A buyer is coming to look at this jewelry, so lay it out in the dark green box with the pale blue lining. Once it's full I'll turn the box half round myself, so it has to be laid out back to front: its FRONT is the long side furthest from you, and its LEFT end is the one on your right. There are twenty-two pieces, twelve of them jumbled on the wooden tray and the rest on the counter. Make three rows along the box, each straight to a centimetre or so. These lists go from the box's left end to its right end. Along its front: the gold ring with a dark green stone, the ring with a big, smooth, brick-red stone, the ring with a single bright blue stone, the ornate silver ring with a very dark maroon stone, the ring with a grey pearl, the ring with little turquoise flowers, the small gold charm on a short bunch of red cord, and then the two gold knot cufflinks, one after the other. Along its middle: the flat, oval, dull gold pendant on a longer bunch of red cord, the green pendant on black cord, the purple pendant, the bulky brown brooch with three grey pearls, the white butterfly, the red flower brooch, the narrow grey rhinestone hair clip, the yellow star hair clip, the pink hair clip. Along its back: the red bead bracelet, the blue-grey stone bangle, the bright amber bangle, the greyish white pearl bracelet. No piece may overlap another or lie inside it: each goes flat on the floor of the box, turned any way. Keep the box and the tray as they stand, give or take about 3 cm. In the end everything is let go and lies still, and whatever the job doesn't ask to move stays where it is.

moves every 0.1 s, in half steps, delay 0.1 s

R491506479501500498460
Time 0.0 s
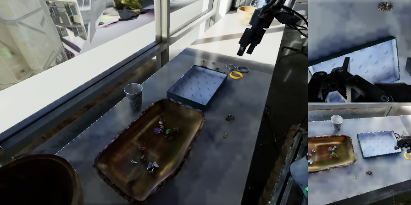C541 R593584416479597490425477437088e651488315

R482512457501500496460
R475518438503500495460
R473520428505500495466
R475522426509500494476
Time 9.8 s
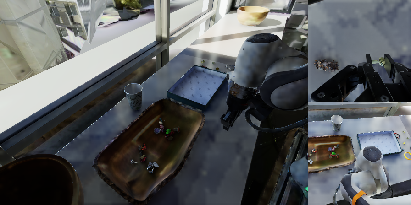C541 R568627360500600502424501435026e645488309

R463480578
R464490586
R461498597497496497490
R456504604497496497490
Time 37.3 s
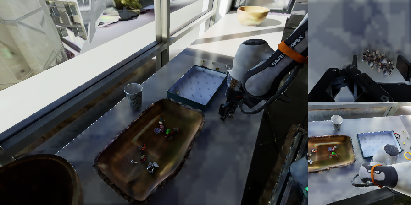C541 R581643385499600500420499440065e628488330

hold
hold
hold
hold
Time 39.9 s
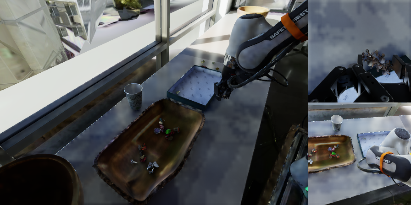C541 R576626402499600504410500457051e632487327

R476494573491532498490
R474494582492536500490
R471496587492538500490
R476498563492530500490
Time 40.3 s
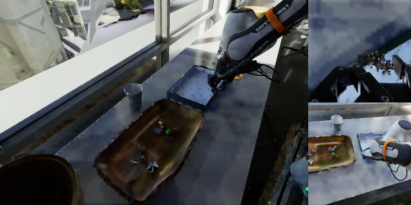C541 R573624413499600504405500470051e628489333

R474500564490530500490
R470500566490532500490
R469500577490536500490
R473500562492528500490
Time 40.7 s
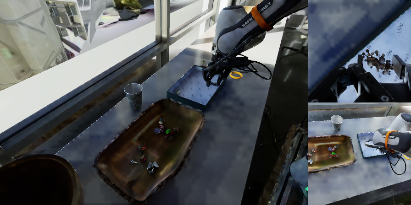C541 R570624426500600504401500487051e623492341

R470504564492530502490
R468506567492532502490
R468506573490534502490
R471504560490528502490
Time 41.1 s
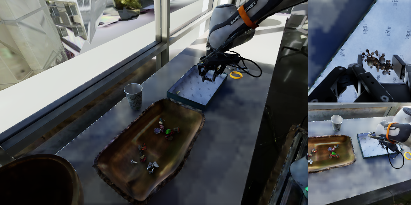C541 R568625436500600504400500499051e618495348

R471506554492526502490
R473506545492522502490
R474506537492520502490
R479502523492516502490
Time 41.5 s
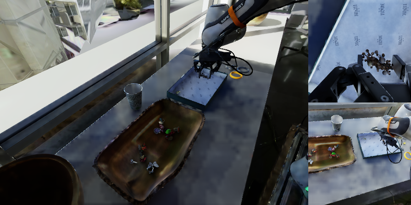C541 R565627446500600504401500512051e614499355

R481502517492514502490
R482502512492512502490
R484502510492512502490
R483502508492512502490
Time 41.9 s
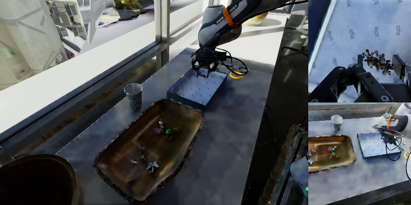C541 R564628450500600504402500518051e612502358

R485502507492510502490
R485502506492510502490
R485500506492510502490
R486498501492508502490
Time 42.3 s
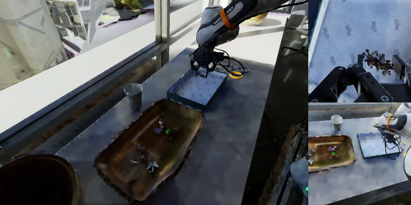C541 R563630453501600503402500521051e611503360

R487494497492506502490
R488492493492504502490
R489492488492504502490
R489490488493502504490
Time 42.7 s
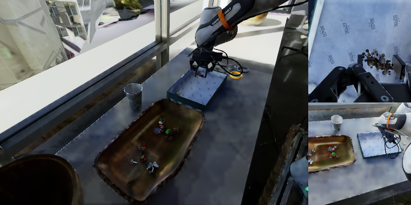C541 R563630454501600503403500523051e610504361

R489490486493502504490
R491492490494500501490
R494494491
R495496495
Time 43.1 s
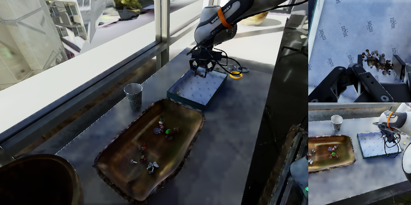C541 R562630453500600500403500525051e610504361

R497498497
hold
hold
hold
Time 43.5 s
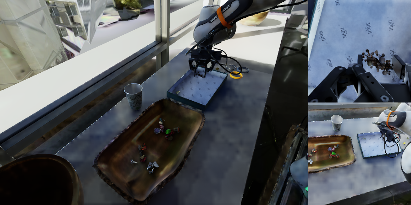C541 R561629452500600500403500524051e609504361

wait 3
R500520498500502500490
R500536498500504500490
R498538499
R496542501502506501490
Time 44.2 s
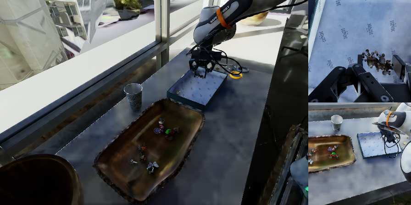C541 R561631452500600499403501524051e609505361

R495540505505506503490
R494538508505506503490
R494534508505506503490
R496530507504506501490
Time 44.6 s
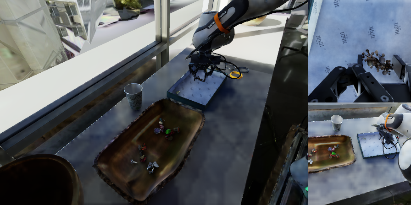C541 R561636451500600498403501525051e607507363

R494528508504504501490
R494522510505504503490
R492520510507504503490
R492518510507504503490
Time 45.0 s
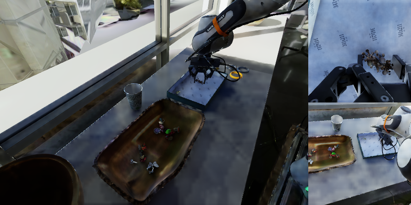C541 R562640451501600497403501526051e607508364

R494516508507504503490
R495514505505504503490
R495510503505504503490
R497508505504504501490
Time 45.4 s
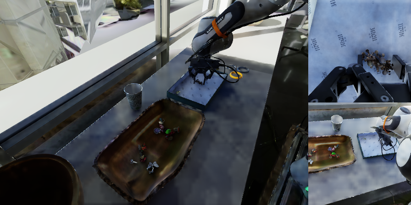C541 R562641451500600498403501526051e606509365

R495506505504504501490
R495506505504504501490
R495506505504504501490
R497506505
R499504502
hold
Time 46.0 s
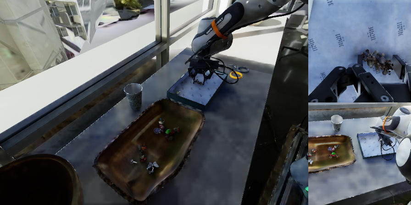C541 R561642452500600499404500527051e606509365

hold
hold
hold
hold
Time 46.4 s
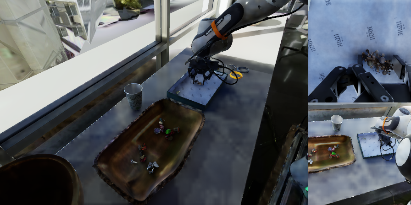C541 R561642452500600499404500528051e606510365

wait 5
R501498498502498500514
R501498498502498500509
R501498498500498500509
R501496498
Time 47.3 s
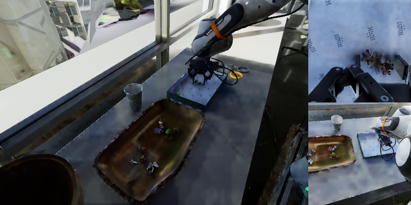C541 R561642452500600500404500528060e606509365

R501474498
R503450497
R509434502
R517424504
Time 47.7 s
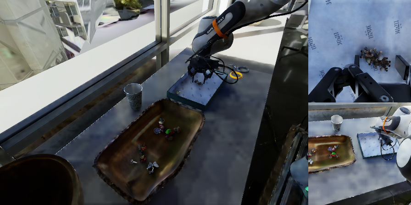C541 R560639453499600501404499527060e607508364

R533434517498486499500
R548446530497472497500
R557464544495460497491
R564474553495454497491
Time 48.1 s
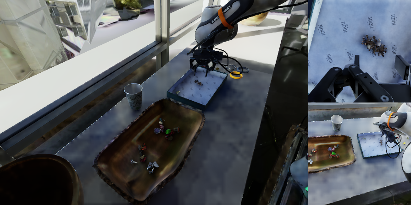C541 R564628456499600503402498518058e611504361

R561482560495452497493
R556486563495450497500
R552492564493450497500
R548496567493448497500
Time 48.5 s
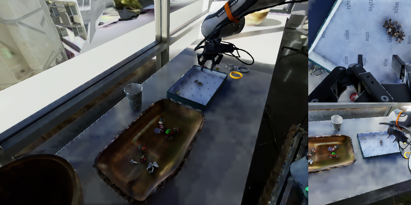C541 R573625462499600503400499498051e614504363

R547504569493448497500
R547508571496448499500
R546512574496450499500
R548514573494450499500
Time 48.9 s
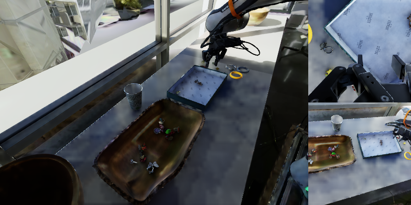C541 R581623470499600503404500473051e616506366

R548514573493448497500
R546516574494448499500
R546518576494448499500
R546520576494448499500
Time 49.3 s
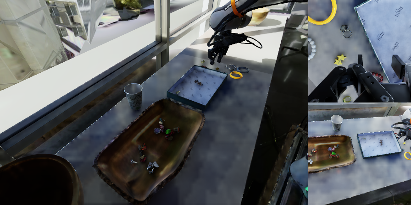C541 R590623480500600502415501448051e619510372

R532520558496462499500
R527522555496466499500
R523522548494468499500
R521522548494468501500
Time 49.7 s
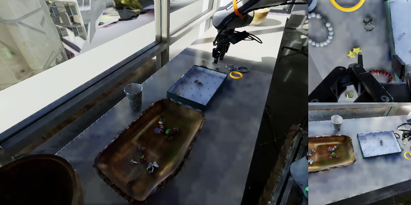C541 R596625485500600502424501435051e620513376

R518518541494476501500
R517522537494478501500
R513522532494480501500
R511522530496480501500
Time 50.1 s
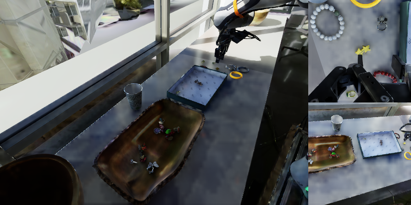C541 R599626489500600502432501427051e621516379

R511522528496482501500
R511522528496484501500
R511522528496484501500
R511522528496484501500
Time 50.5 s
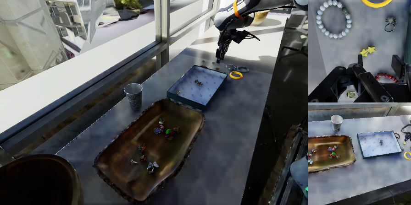C541 R601628492500600502438502422051e622518381

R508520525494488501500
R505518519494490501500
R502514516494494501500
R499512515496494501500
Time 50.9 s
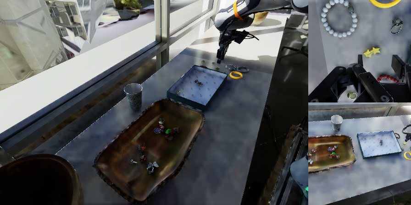C541 R602629493500600502440501420051e623519382

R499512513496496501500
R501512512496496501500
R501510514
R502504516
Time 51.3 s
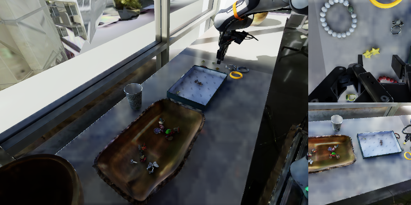C541 R602630493500600500442500419051e623521383

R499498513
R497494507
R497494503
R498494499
